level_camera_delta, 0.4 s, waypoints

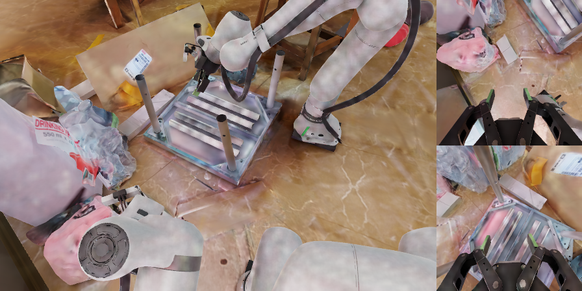R -98 768 787, -50 86 -9, -5 7 100, 86. L -190 686 161, -12 96 27, 91 0 41, 68. Camera 1024, 0 84 54, 100 0 0

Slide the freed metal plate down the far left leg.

R524505533506518496500 L500500500500500500501
